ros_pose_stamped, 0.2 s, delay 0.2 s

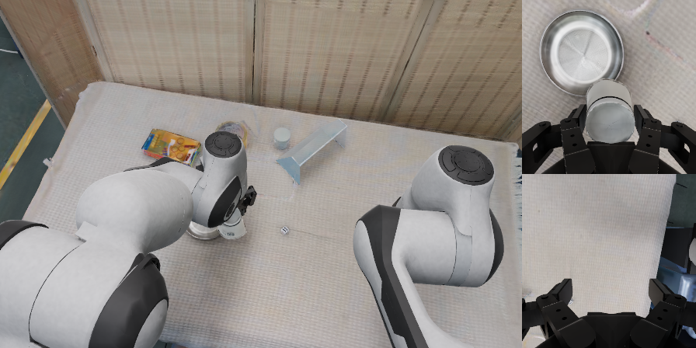R 336 -253 314, 0 -1 -100, -100 0 0, 85. L 474 91 102, 0 0 -100, 51 -86 0, 53. Camera 27 -3 1116, 49 2 -87, 8 -100 2
right_pose: {position: {x: 0.3357, y: -0.2527, z: 0.3136}, orientation: {x: 0.708, y: -0.707, z: 0.004, w: 0.002}}
right_gripper: {position: 0.0849}
left_pose: {position: {x: 0.4742, y: 0.0912, z: 0.1022}, orientation: {x: -0.965, y: -0.264, z: -0.002, w: 0.001}}
left_gripper: {position: 0.0533}

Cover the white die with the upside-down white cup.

left_pose: {position: {x: 0.4784, y: 0.0362, z: 0.1017}, orientation: {x: -0.965, y: -0.264, z: -0.001, w: 0.002}}
left_gripper: {position: 0.0534}
